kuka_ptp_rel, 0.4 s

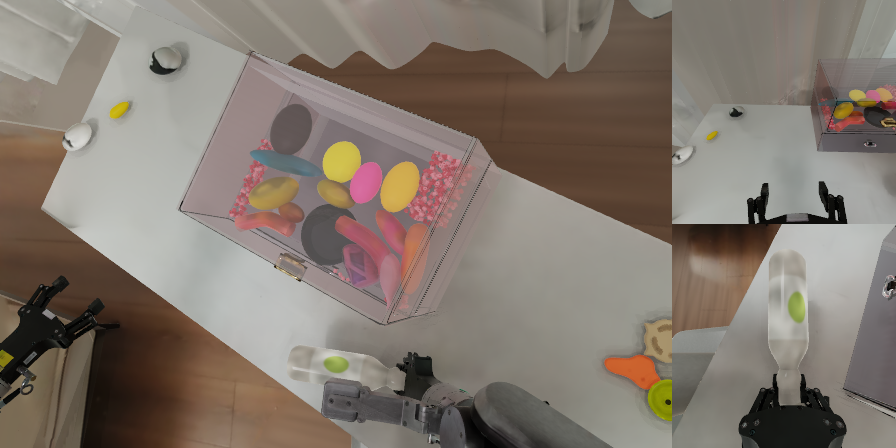R joints 1 42 -58 -119 -4 42 29, 159 4 62, 4 57 -82, 100 -7 0, 25. L joints 53 26 -56 -118 -24 24 -58, 252 442 249, 74 -29 -60, -37 -93 0, 69. Camera 300 -198 847, 10 38 -92, 5 -93 -37

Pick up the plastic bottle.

R: PTP_REL {A1 1.10, A2 -0.44, A3 -0.41, A4 0.58, A5 -0.22, A6 -0.18, A7 0.90}
R: GRIP(0.0)
